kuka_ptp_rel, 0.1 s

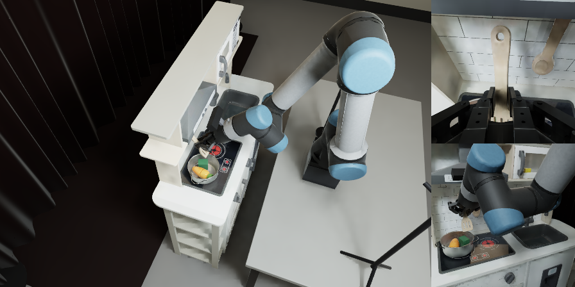R joints -168 -78 141 -199 -95 5, 479 219 145, 72 7 -69, 9 -100 0, 17. Camera 180 884 1077, 20 -58 -79, -94 -34 1

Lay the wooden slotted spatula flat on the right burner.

PTP_REL {A1 -0.69, A2 -0.84, A3 0.31, A4 1.62, A5 0.51, A6 -0.31}
GRIP(0.0)
